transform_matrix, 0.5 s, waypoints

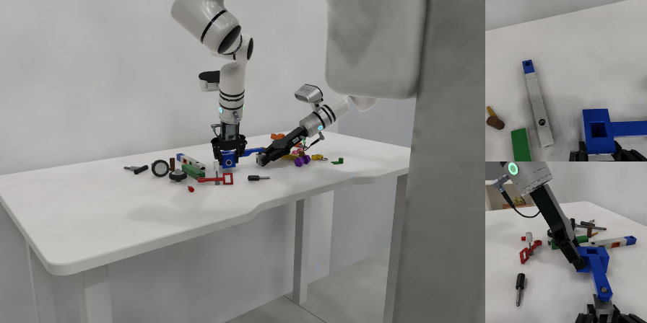R 370 -40 21, 37 75 -54, 90 -44 1, 22. L 393 68 36, 39 -27 -88, -45 -89 7, 36. Camera -465 763 318, 73 -63 -26, -65 -76 0
right matrix: 0.233 0.899 0.371 0.370 0.491 -0.438 0.753 -0.040 0.839 0.006 -0.544 0.021; gripper: 0.022
left matrix: 0.804 -0.449 0.390 0.393 -0.366 -0.890 -0.270 0.068 0.468 0.074 -0.880 0.036; gripper: 0.036

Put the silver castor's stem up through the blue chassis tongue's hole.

right gripper: 0.000
left matrix: 0.806 -0.447 0.388 0.393 -0.363 -0.891 -0.272 0.067 0.468 0.078 -0.880 0.026; gripper: 0.000
